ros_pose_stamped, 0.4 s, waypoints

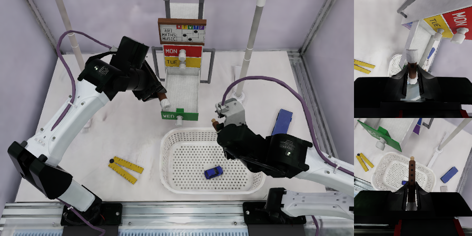R 167 -132 242, 75 26 -60, 39 -92 9, 20. L 311 67 292, 56 -33 -76, 28 -79 54, 23. Camera -175 0 944, 51 2 -86, 0 -100 -2
right_pose: {position: {x: 0.1675, y: -0.1319, z: 0.2418}, orientation: {x: -0.874, y: -0.195, z: -0.443, w: 0.050}}
right_gripper: {position: 0.0197}
left_pose: {position: {x: 0.3105, y: 0.0669, z: 0.2917}, orientation: {x: 0.914, y: 0.216, z: 0.248, w: 0.238}}
left_gripper: {position: 0.0228}

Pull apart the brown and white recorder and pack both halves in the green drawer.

right_pose: {position: {x: 0.2163, y: -0.1502, z: 0.2620}, orientation: {x: -0.877, y: -0.204, z: -0.435, w: 0.015}}
right_gripper: {position: 0.0000}
left_pose: {position: {x: 0.3370, y: 0.0321, z: 0.2982}, orientation: {x: 0.898, y: 0.175, z: 0.270, w: 0.299}}
left_gripper: {position: 0.0000}
